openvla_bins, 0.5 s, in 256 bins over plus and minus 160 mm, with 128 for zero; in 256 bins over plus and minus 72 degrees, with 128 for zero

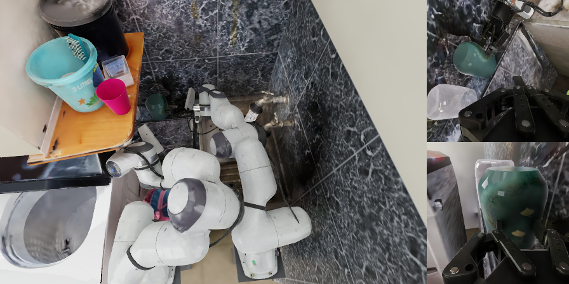R -269 -204 1340, -98 -2 19, 11 -87 47, 53. L -291 -30 1119, 19 -38 90, 53 81 23, 1. Camera 1313, -1 -47 -88

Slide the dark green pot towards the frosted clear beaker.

128 128 128 128 128 128 153 128 128 128 128 128 128 0
